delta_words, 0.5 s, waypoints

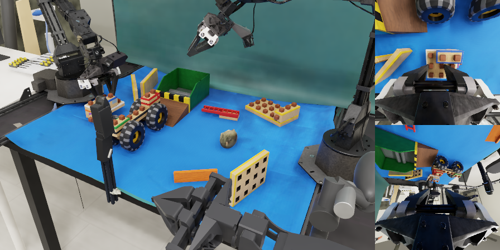R 14 296 929, -63 78 0, -8 -6 -99, 43. L -275 484 1003, 22 97 -13, -52 0 -85, 45. Camera 546, 0 51 86, 100 0 0

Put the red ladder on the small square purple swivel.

R right 29 down 49 away 13 tipnear 1 cw 3 tipright 10 open 5 L near 1 tipaway 0 close 45
